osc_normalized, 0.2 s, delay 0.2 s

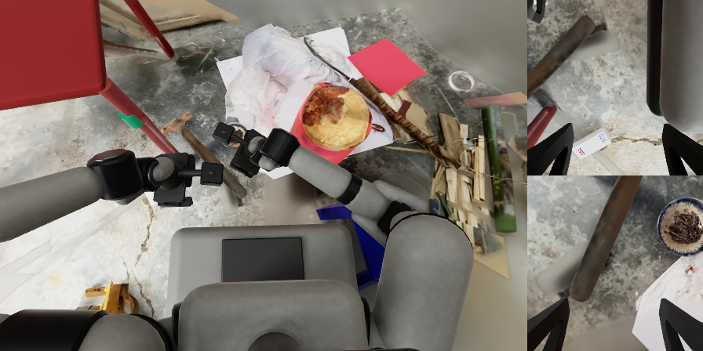R 379 52 182, 20 39 -90, 91 -42 2, 64. L 261 166 284, 0 -21 -98, -100 3 -1, 64. Camera 70 17 937, 32 -3 -95, -2 -100 3

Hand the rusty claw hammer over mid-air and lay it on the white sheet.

[-0.003, -0.001, -0.004, 0.000, 0.008, 0.003, -0.43, 0.000, 0.000, 0.000, 0.000, 0.000, 0.000, -0.44]
